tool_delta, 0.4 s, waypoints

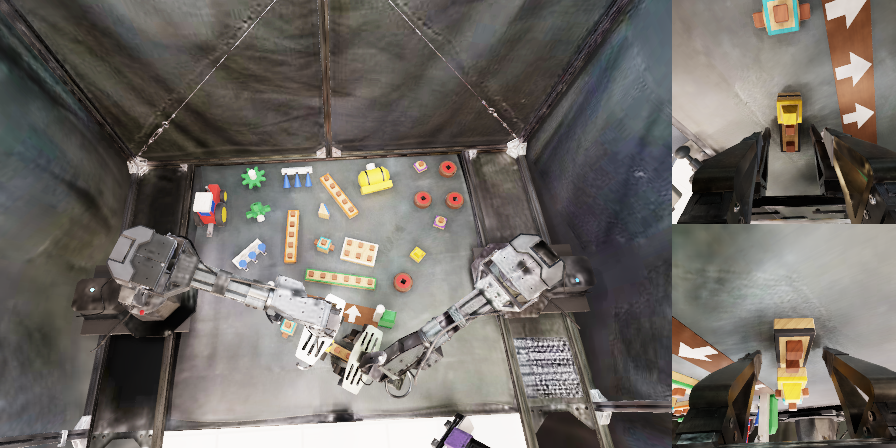R 8 1014 114, -44 87 22, -45 0 -89, 57. L -30 943 136, -1 100 -1, 46 1 89, 57. Camera 1033, 0 91 42, 100 0 0

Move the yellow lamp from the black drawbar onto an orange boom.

R496500503501500501501 L500500500500500500501
